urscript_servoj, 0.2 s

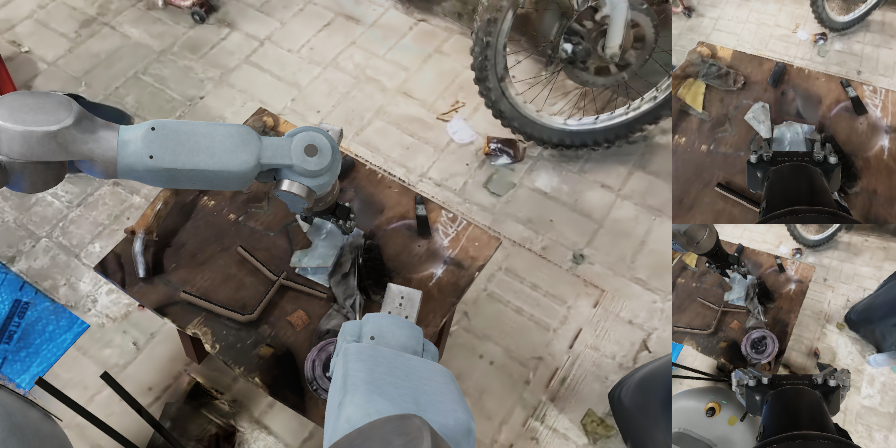R joints 95 52 -145 123 136 -20 12, 425 -249 158, 33 11 -94, 34 -94 0, 102. L joints -20 -81 61 -57 -147 19 -73, 654 22 28, 29 9 -95, 28 -96 -1, 62. Camera 52 -421 1094, 47 33 -82, 59 -81 1
servoj([1.6497, 0.9135, -2.5381, 2.1534, 2.3757, -0.3565, 0.2060]) # right
rq_move(3) # right
servoj([-0.3423, -1.4215, 1.0572, -0.9920, -2.5623, 0.3393, -1.2766]) # left
rq_move(103) # left

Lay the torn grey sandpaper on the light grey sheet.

rq_move(0) # right
servoj([-0.3383, -1.4418, 1.0628, -0.9707, -2.5550, 0.3508, -1.2623]) # left
rq_move(129) # left
